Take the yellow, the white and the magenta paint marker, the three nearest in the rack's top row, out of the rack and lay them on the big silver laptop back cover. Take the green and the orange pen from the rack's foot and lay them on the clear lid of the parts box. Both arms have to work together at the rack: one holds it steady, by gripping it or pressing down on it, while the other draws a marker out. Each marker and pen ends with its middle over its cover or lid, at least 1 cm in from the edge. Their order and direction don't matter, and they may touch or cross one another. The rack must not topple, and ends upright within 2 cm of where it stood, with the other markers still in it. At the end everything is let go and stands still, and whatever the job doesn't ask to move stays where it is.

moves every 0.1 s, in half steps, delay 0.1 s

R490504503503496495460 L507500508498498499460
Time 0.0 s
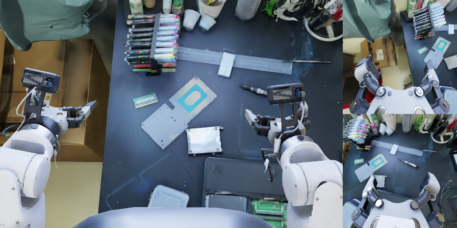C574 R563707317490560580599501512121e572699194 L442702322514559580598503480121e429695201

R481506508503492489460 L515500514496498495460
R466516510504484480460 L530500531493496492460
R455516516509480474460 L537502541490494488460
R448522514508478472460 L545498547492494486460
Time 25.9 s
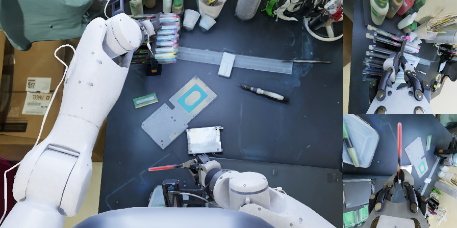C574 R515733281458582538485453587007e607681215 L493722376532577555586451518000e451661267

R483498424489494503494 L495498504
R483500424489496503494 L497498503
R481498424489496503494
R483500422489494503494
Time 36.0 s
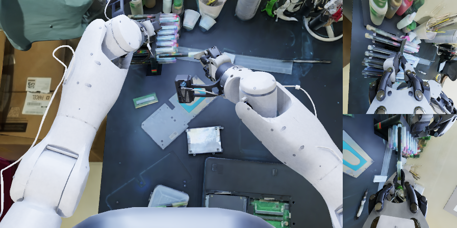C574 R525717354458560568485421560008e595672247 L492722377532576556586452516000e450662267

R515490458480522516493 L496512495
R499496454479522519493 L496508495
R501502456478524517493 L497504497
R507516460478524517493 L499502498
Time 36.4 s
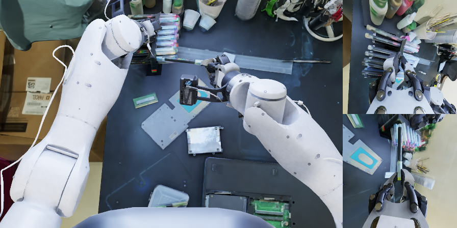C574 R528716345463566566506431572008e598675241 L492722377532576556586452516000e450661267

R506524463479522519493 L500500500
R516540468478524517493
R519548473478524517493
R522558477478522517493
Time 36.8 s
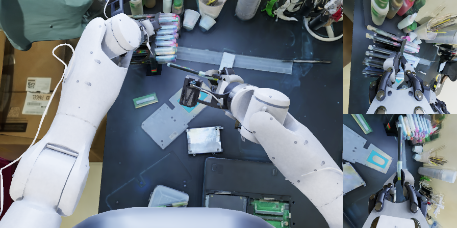C574 R530723339465571561527445579008e596680236 L492722377532577556586452517000e450661268

R527564479478524517493e488526472
R527566479480522516493e486526473
R523566480482520516493
R517564487486514510493
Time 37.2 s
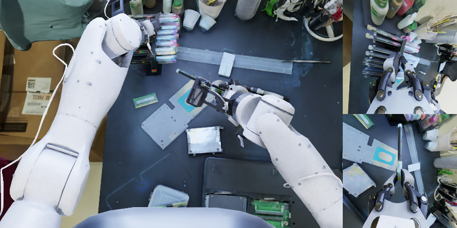C574 R535735335465575556544461580008e594684232 L492722377532577556586452517000e450661268

R510554491491508505493
R507544494495506504493
R503536495
R501532496
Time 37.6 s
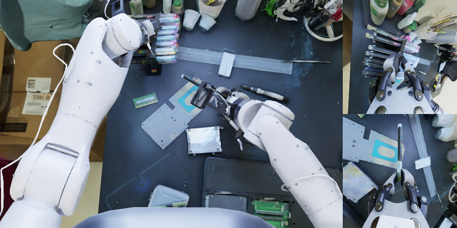C574 R536744334465576555549465580008e593685231 L492722377532577556586452517000e450661268

R499526496
R499522498
R499520498
R499512498
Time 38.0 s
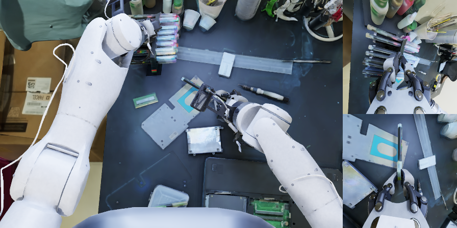C574 R536748334465576555549465580008e592686231 L492722377532577556586452517000e450661268

R499510498
R499514498
R499518498
R499512498
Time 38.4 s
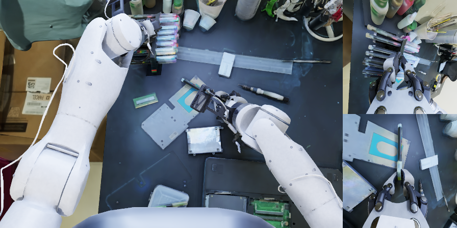C574 R536751334465576555549465580008e591686231 L492722377532577556586452517000e450661268

R499506498
hold
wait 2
R499500498500500500514
R499498498500500500510
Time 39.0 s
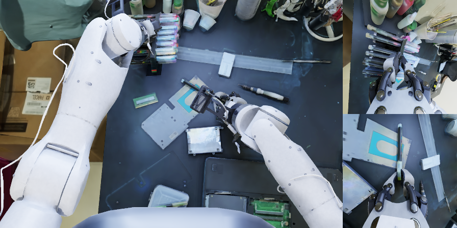C574 R536751334465576555549465580010e591686231 L492722377532577556586452517000e450661268

R500486500500500500512
R500474500500500500505
R499454502502498499500
R497438505503496497500
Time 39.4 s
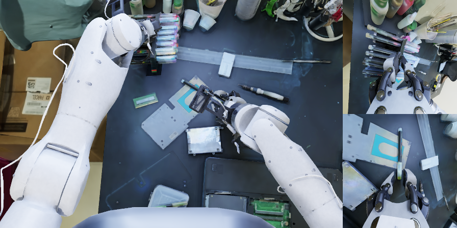C574 R535747333465577554549465580022e592686231 L492722377532577556586452517000e450661268

R481434512510492493500
R468438518516488489500
R454452514517482487500
R444456515519478486500
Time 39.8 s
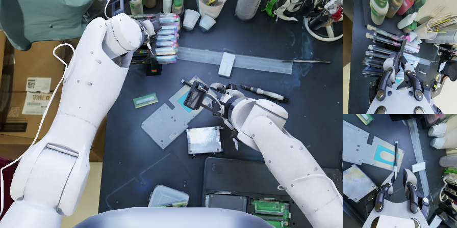C574 R529735336467574559537453580022e592684234 L492722377532577556586452517000e450661268

R442458515519478486500
R442456515519480486500
R442456515521480485500
R440458516521478485500
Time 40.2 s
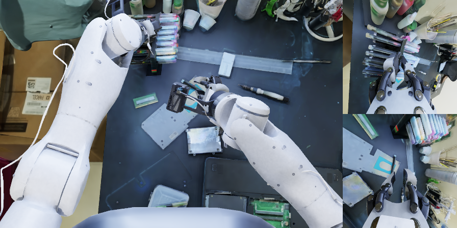C574 R519728339466570563522440577022e589683238 L492722377532577556586452517000e450661268

R442458515519478486500
R442458515519480486500
R444458517521480485500
R444460515519478486500
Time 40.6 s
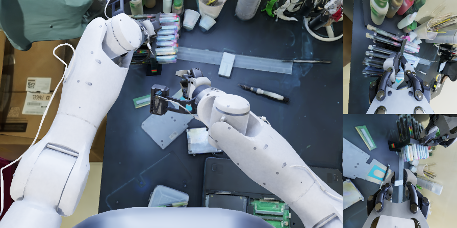C574 R508720342463564568503428570022e586681244 L492722377532577556586452517000e450661268

R449466524518480484500
R455474530519482486500
R467484522512488490500
R486500523507494494500
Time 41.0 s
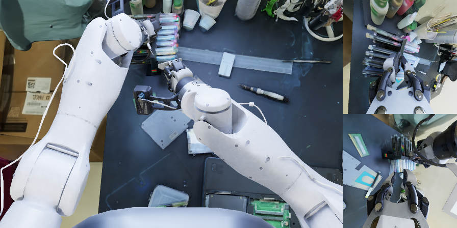C574 R499716347461560570488421561022e582678249 L492722377532577556586452517000e450661268

R493508527505494496500
R498512528
R499508523503498497500
R497504518
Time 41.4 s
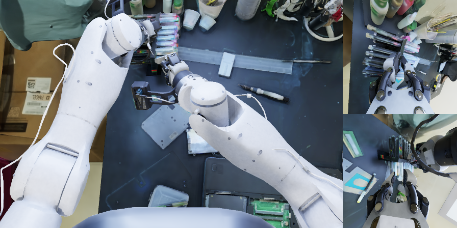C574 R498717352460558570485420558022e579676252 L492722377532577556586452517000e450661268

R498502509
R500502508
R502506512
R504508513
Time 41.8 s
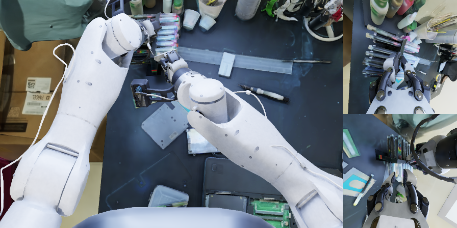C574 R498719354460558570484420557022e578675253 L492722377532577556586452517000e450661268

R502508512
R500504508
hold
hold
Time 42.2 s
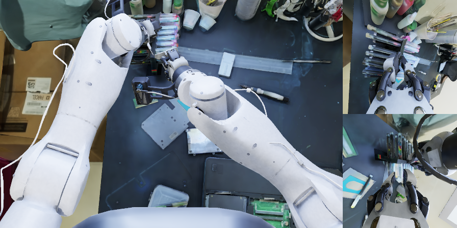C574 R498720355460558570484420558022e577675254 L492722377532577556586452517000e450661268

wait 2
R505502509
R509508516500498500500
R510508514
R508506512
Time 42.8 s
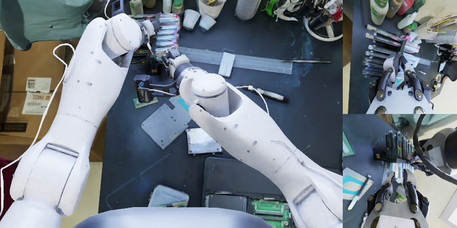C574 R500721357459558570484420557022e577674255 L492722377532577556586452517000e450661268

R503506511
R505506511
R504504507
R502504508
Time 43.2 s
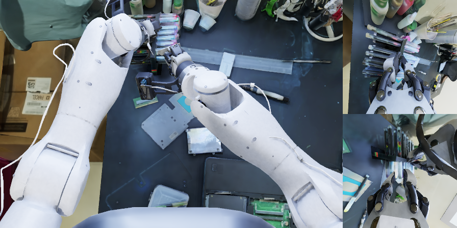C574 R501722359459558570484420557022e576673255 L492722377532577556586452517000e450661268

R501506510
R503506510
R502504506500500500479
R501500502500500500479
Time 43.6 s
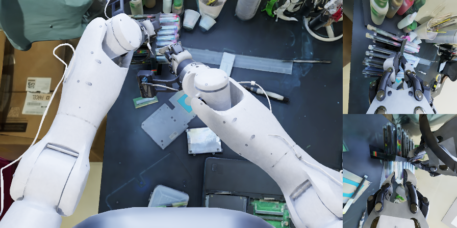C574 R501723361459558570484420557012e575673256 L492722377532577556586452517000e450661268

R500500500500500500489
R500500500500500500493
R500500500500500500493
R500500500500500500493
L499506496
R499500498 L496512495
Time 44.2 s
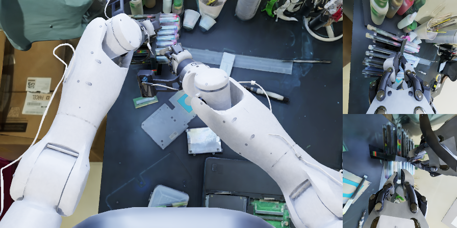C574 R501723361459558570484420557009e575673256 L492722377532577556586452517000e450661267

R511498497 L496512495
R522496498 L494510495
R541492498 L494510495
R556488498 L494510495
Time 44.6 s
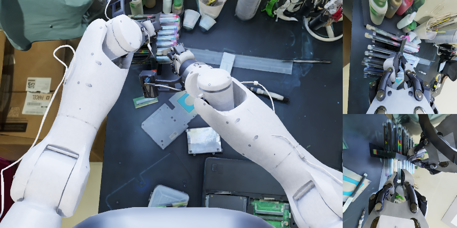C574 R504722360459558570483420557009e579673255 L493722377532576556586452516000e450662267

R570486498 L494510495
R574484497 L494510495
R579484497 L494510495
R577484498 L494510495
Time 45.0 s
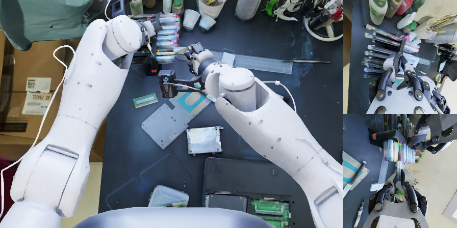C574 R517719359458558570483420557009e588672252 L493722377532576556586452516000e450662267

R569484488495506504493 L494510495
R562484477492512507493 L494510495
R536486466485518513493 L494510495
R514490456480522516493 L494510495
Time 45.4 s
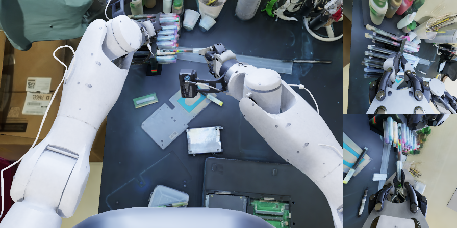C574 R528716355461561569492423564009e595672247 L493722377532576556586452516000e450662267

R498496451479522519493 L495506497
R498502451478522517493 L496504499
R503518453476522518493 L498500501
R501526454479522519493 L499498502
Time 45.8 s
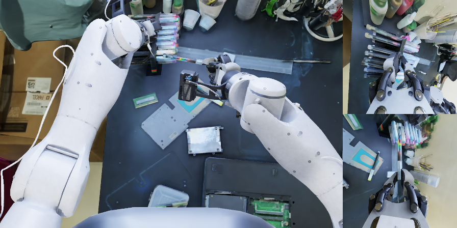C574 R528717345464567565513435575009e596676241 L492722377532577556586452517000e450661267

R501542456479524519493
R501552456478522517493
R504558459478520517493
R504558459480520516493e487530464
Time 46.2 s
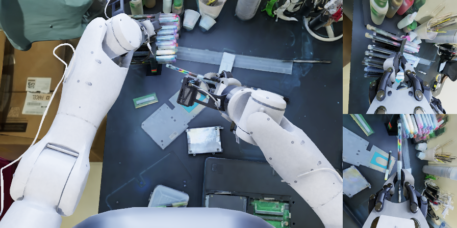C574 R528726337465572560533450580009e595681236 L492722377532577556586452517000e450661268

R506560463481520514493e485530465
R504564463481518514493
R505562475486512510493
R504556484492508507493
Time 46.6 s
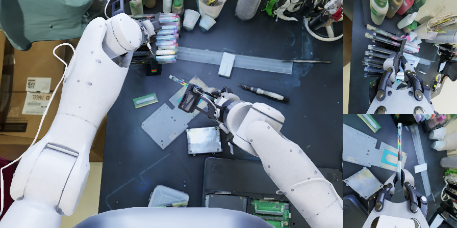C574 R529738331465576555546463581009e593685231 L492722377532577555586452517000e450661268

R503544491495506504493
R500536494
R501532496
R499526496
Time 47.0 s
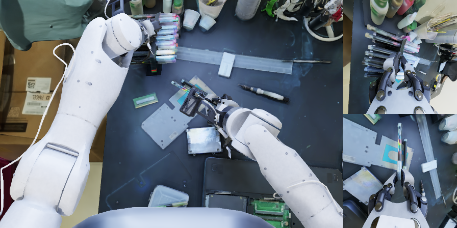C574 R529746330465576554549465580009e591687229 L492722377532577556586452517000e450661268

R501522498
R499518498
R499512498
R499512498
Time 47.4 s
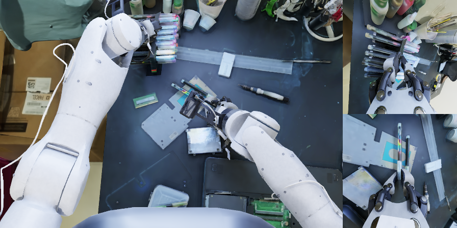C574 R529749330466577554549465580009e591687229 L492722377532577556586452517000e450661268

R500514500
R501516498
R499510498
R499506498
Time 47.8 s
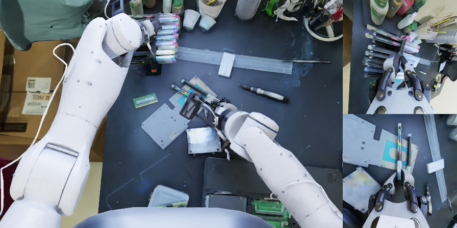C574 R529751330466577554549465580009e590688229 L492722377532577556586452517000e450661268

hold
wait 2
R500500500500500500514
R500498500500500500510
R500484500500500500512
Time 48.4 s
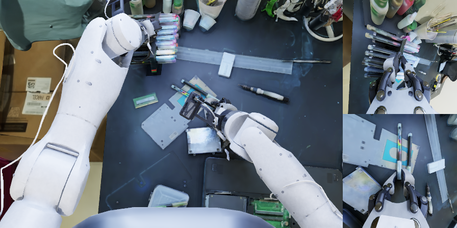C574 R529751330465577554549465580017e590688229 L492722377532577556586452517000e450661268

R500472500500500500505
R495448506504498499500
R495434510505496496500
R479430521512490492500
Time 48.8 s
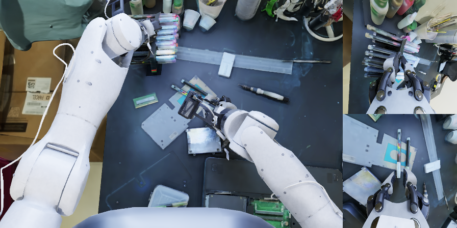C574 R528743329466577554547464581022e591687230 L492722377532577556586452517000e450661268

R469436528519484486500
R454446528520480484500
R446450529520480484500
R447452531522478483500
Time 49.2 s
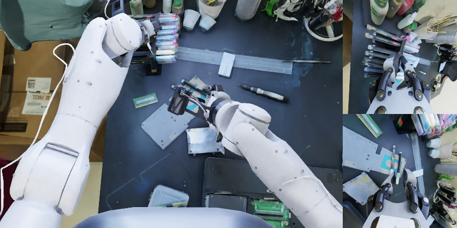C574 R520732335467573561532448579022e589685235 L492722377532577556586452517000e450661268

R447452533522478483500
R449454532521480481500
R447454533521480481500
R447454531520478484500
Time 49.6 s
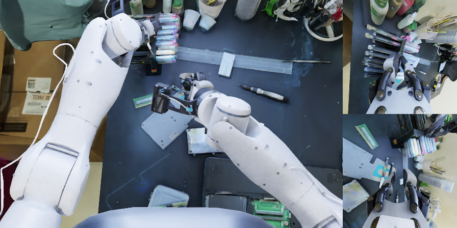C574 R510724341467567567513433573022e585682243 L492722377532577556586452517000e450661268

R449454532520478484500
R453458539521480481500
R458466540520482484500
R471478528512488490500
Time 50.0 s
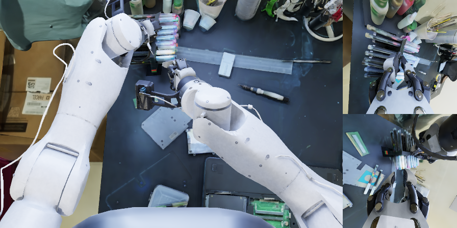C574 R501716349465561571494423563022e580678250 L492722377532577556586452517000e450661268

R488496529507492494500
R495506533507494494500
R501510531505498494500
R497506526503498497500
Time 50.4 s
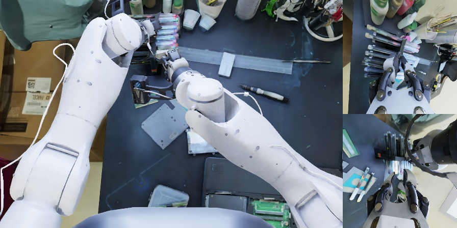C574 R499717354464559572488421559022e577675254 L492722377532577556586452517000e450661268

R498504521503498497500
R500500513
R500502508
R503504510
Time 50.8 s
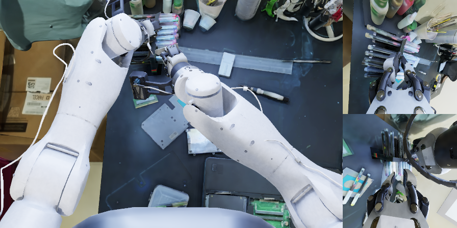C574 R499717357464559572486420558022e576674255 L492722377532577556586452517000e450661268

R505508511
R504508513
R502506512
R502502506
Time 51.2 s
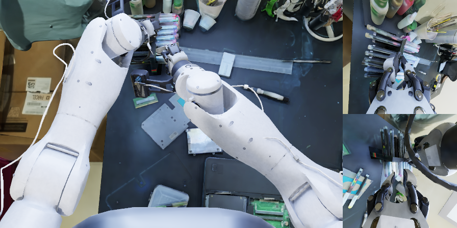C574 R499719359464559572486420558022e575673256 L492722377532577556586452517000e450661268

hold
hold
hold
R503504511
R504508520500498500500
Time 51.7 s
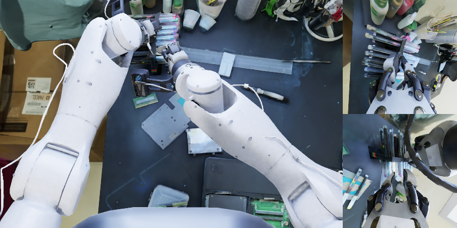C574 R499720360464559572486420558022e574673256 L492722377532577556586452517000e450661268

R505508515
R503506511
R502506512
R502506514
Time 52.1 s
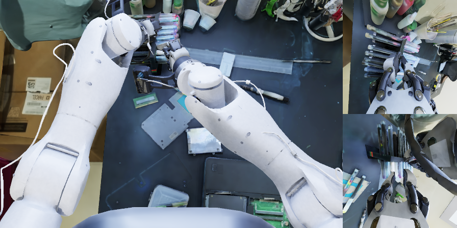C574 R500722363463559572486420558022e573672257 L492722377532577556586452517000e450661268

R501502510
R500504508
R503506510
R503506510
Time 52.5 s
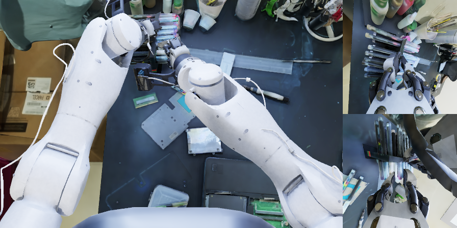C574 R501723365463559572486420558022e571671258 L492722377532577556586452517000e450661268

R502502506499500498479
R499498502499500498479
R500498500500500500489
R500500500500500500493
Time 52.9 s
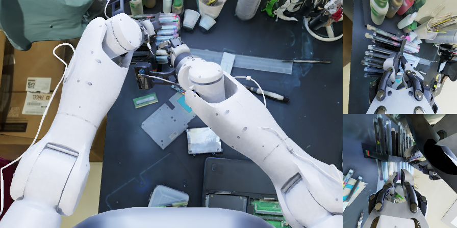C574 R501723365464559572485420558009e570671259 L492722377532577556586452517000e450661268

R501500502500500500493
R501500502500500500493
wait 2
L499506496
R500500500 L496512493
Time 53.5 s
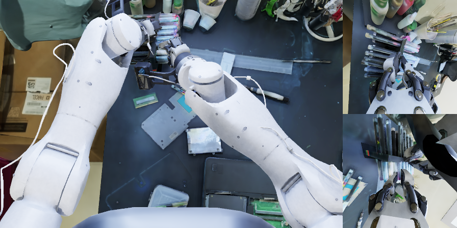C574 R501723366464559572485420558009e571671259 L492722377532577556586452517000e450661268

R512496498 L494512493
R522494498 L494510495
R543490496 L494510495
R557486494 L494510495
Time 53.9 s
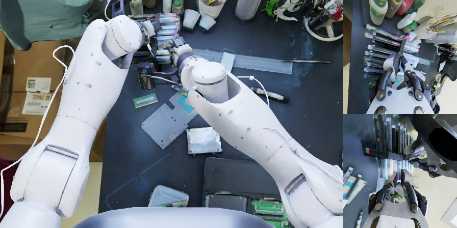C574 R504722365463559572485420558009e575671258 L493722377532576556586452516000e450662267

R571484493 L494510495
R575482494 L494510495
R577482494 L494510495
R577482494 L494510495
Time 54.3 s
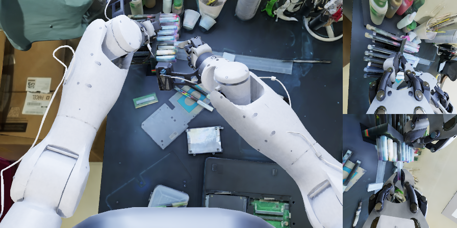C574 R517718363463559572485420558009e585670254 L493722377532576556586452516000e450662267

R573484486497504503493 L494510495
R569484479492508507493 L494510495
R541488469483514511493 L494510495
R518490461476520518493 L494510495
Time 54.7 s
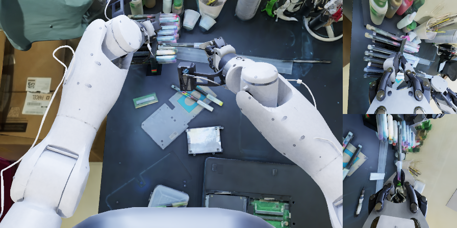C574 R529716359465563570492424564009e593670250 L492722377532576556586452516000e450662267

R497492455475520520493 L497506497
R499496454475518520493 L498504499
R496506453475518520493 L498500501
R496514453474520518493 L501498502
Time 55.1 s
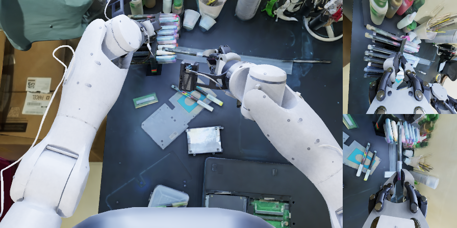C574 R528715350465570562512438577009e594673246 L492722377532577556586452517000e450661267

R493528450474520518493
R486536448477518520493
R488546445478516517493
R488550447478516517493
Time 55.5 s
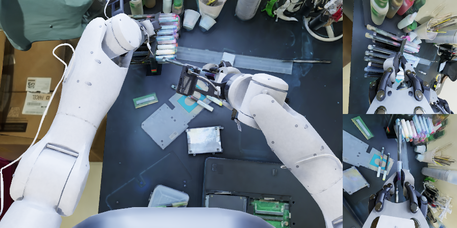C574 R527722340463576554531455584009e593678241 L492722377532577556586452517000e450661268

R487552450478516517493
R487552450478516517493
R488554452477516515493e486530467
R490556453479514515493e484528467
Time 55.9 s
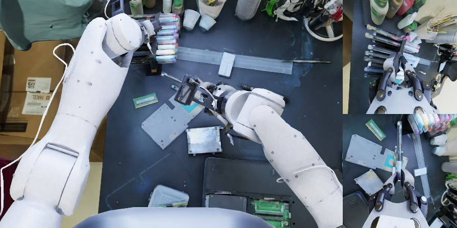C574 R524732330461579547545472585009e592683236 L492722377532577556586452517000e450661268

R492558465485510513493
R498556478490508507493
R500544485493506504493
R497536490
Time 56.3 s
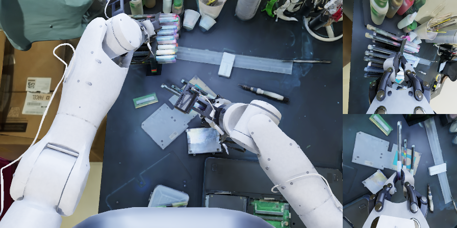C574 R523742325458580543551482584009e590686232 L492722377532577556586452517000e450661268

R499532496
R499528496
R499522496
R501518496
